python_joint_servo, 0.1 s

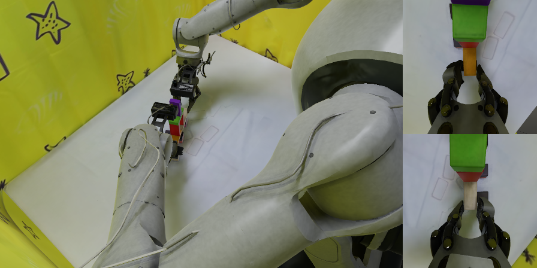R joints -8 -71 -17 -57 -52 -57 3, 436 -20 58, -20 51 -83, 93 37 0, 30. L joints 36 -37 -11 -100 38 -17 -35, 379 125 60, 20 -51 -84, -93 -37 0, 29. Camera 51 464 788, 31 -48 -82, -84 -55 0
right.servo_j([-0.140, -1.244, -0.297, -0.993, -0.910, -0.997, 0.058])
right.gripper.move(0.030)
left.servo_j([0.623, -0.653, -0.188, -1.752, 0.664, -0.297, -0.603])
left.gripper.move(0.029)

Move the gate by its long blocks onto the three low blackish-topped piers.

right.servo_j([-0.074, -1.337, -0.454, -0.884, -0.913, -1.000, -0.105])
right.gripper.move(0.017)
left.servo_j([0.629, -0.645, -0.192, -1.755, 0.657, -0.277, -0.603])
left.gripper.move(0.017)
